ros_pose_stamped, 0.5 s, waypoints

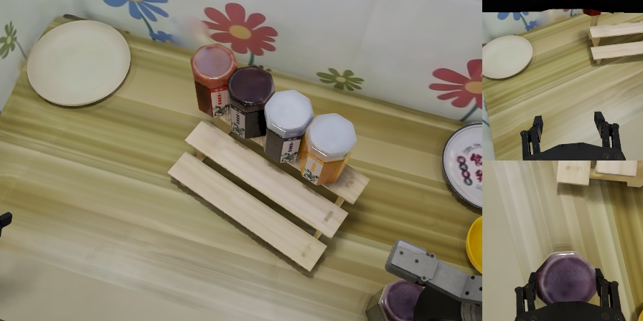R 309 -183 104, 8 41 -91, 98 -20 -1, 72. L 259 439 212, 76 -32 -57, -39 -92 0, 72. Camera 129 23 906, 39 11 -91, 28 -96 0
right_pose: {position: {x: 0.3089, y: -0.1828, z: 0.1037}, orientation: {x: -0.757, y: -0.618, z: -0.162, w: 0.136}}
right_gripper: {position: 0.0715}
left_pose: {position: {x: 0.2591, y: 0.4394, z: 0.2116}, orientation: {x: 0.869, y: -0.174, z: 0.454, w: 0.092}}
left_gripper: {position: 0.0724}

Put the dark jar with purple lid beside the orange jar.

right_pose: {position: {x: 0.4006, y: -0.1237, z: 0.2334}, orientation: {x: -0.784, y: -0.581, z: -0.175, w: 0.132}}
right_gripper: {position: 0.0575}
